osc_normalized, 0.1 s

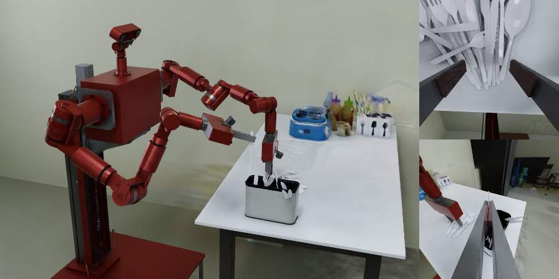R 612 -94 293, 77 54 -34, 57 -82 -2, 0. L 610 157 50, 1 0 -100, 17 -99 0, 71. Base. Camera 1098 -1613 870, -36 87 -34, 92 39 0

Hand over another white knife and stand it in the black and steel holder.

[0.000, -0.002, -0.001, 0.000, 0.000, 0.000, 1.00, 0.000, 0.000, 0.000, 0.000, 0.000, 0.000, -0.50, 0.000, 0.000, 0.000]
